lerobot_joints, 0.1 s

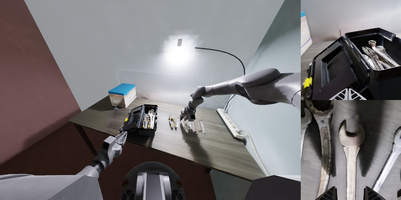R joints 26 -36 -135 -62 -44 36 16, 521 -314 40, 33 0 -94, 0 100 0, 33. L joints 124 11 -7 -133 -1 4 -13, 280 201 130, 93 -25 -28, -30 -95 -14, 0. Base. Camera -119 25 652, 86 0 -51, 0 -100 1
{"right_j1.pos": 26.1, "right_j2.pos": -36.1, "right_j3.pos": -135.3, "right_j4.pos": -61.6, "right_j5.pos": -44.5, "right_j6.pos": 35.6, "right_j7.pos": 15.9, "right_grip.pos": 28, "left_j1.pos": 123.6, "left_j2.pos": 11.3, "left_j3.pos": -7.1, "left_j4.pos": -133.5, "left_j5.pos": -1.2, "left_j6.pos": 4.2, "left_j7.pos": -13.1, "left_grip.pos": 0, "forward.pos": 0.0, "left.pos": 0.0, "turn_left.pos": 0.0}

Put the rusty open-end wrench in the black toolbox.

{"right_j1.pos": 24.4, "right_j2.pos": -35.1, "right_j3.pos": -135.3, "right_j4.pos": -59.8, "right_j5.pos": -44.8, "right_j6.pos": 35.0, "right_j7.pos": 15.0, "right_grip.pos": 29, "left_j1.pos": 123.6, "left_j2.pos": 11.3, "left_j3.pos": -7.1, "left_j4.pos": -133.5, "left_j5.pos": -1.2, "left_j6.pos": 4.2, "left_j7.pos": -13.1, "left_grip.pos": 0, "forward.pos": 0.0, "left.pos": 0.0, "turn_left.pos": 0.0}
